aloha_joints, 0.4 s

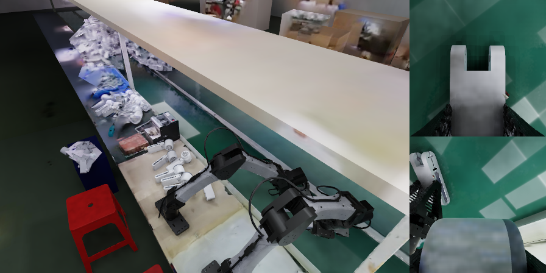R joints -19 116 96 -68 -28 29, 399 -236 110, 17 44 -88, -71 -56 -42, 55. L joints -30 139 106 -29 4 8, 491 -110 5, 37 -30 -88, -64 -77 -1, 40. Camera -238 -383 931, 47 63 -61, 80 -60 0
[-0.529, 2.422, 1.855, -0.503, 0.063, 0.146, 0.43, -0.337, 2.032, 1.678, -1.190, -0.491, 0.513, 0.58]

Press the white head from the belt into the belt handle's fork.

[-0.528, 2.422, 1.852, -0.498, 0.061, 0.146, 0.59, -0.337, 2.032, 1.678, -1.190, -0.491, 0.513, 0.14]
